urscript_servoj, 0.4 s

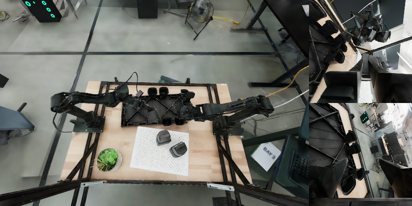R joints 4 79 55 -26 54 -14, 118 -130 214, 77 44 -46, 60 -26 76, 79. L joints 23 81 38 34 39 -59, 42 49 244, -32 -94 -11, -44 4 90, 11. Camera -257 21 941, 43 1 -90, 2 -100 0
servoj([0.0751, 1.3721, 0.9592, -0.4595, 0.9355, -0.2467]) # right
rq_move(2) # right
servoj([0.3964, 1.4200, 0.6546, 0.6014, 0.6876, -1.0223]) # left
rq_move(219) # left

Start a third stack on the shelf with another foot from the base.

servoj([-0.2469, 1.5278, 1.1833, -0.8647, 0.6058, 0.3537]) # right
rq_move(1) # right
servoj([0.0811, 1.2121, 0.8252, -0.0698, 0.5298, -0.4217]) # left
rq_move(255) # left
